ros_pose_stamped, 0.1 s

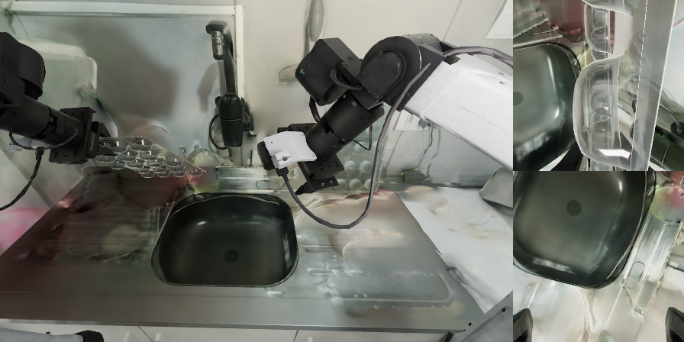R 276 -46 438, 31 39 -86, 79 39 47, 85. L 332 343 452, 65 -12 -75, 76 2 65, 18. Camera -60 17 693, 80 1 -60, 2 -100 1
right_pose: {position: {x: 0.2761, y: -0.0462, z: 0.4376}, orientation: {x: 0.489, y: 0.833, z: 0.258, w: 0.036}}
right_gripper: {position: 0.0847}
left_pose: {position: {x: 0.3317, y: 0.3434, z: 0.4520}, orientation: {x: 0.670, y: 0.653, z: 0.203, w: 0.290}}
left_gripper: {position: 0.0176}

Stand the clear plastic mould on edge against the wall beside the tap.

right_pose: {position: {x: 0.2761, y: -0.0462, z: 0.4376}, orientation: {x: 0.489, y: 0.832, z: 0.258, w: 0.036}}
right_gripper: {position: 0.0855}
left_pose: {position: {x: 0.3304, y: 0.3558, z: 0.4386}, orientation: {x: 0.676, y: 0.668, z: 0.206, w: 0.234}}
left_gripper: {position: 0.0000}
